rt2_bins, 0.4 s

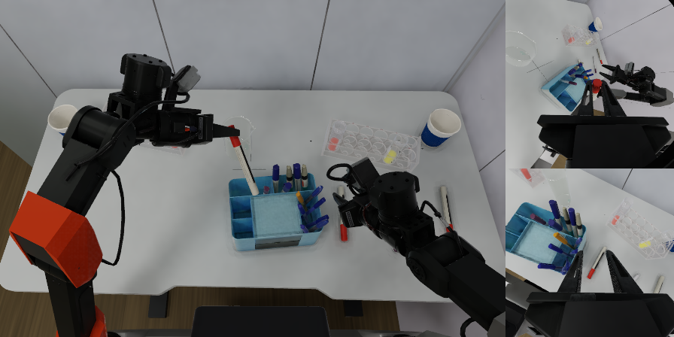R 297 -186 170, 70 32 -64, 47 -88 8, 38. L 356 43 294, 25 -84 -49, -40 -55 73, 15. Camera 5 -5 853, 45 1 -89, 1 -100 -1

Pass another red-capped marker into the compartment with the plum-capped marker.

0 134 118 109 120 171 90 158 138 115 124 157 83 123 255
